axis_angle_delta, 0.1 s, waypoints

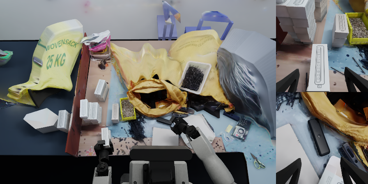R 471 -183 129, 52 40 -75, 76 -62 20, 61. L 337 298 170, 87 12 -47, 14 -99 0, 72. Camera 55 57 1388, 47 1 -88, 0 -100 -1

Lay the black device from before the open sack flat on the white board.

right position: 1.1 -0.3 -0.4; rotation: -0.60 0.26 0.75 5.2; gripper: 6.1
left position: 0.0 0.0 0.1; rotation: -0.13 -0.24 0.96 0.2; gripper: 7.3
